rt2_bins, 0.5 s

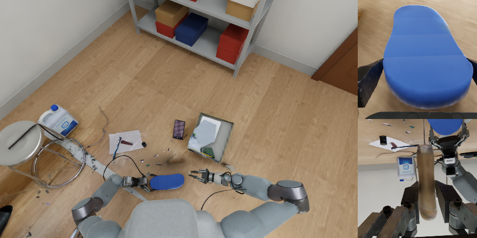R 319 -111 210, 27 91 -30, -96 29 3, 21. L 303 122 41, -1 -90 -44, -100 0 1, 94. Camera 74 -41 1481, 45 -1 -89, -6 -100 -2

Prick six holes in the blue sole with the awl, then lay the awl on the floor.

0 126 129 123 131 121 134 255 128 130 117 131 128 127 108
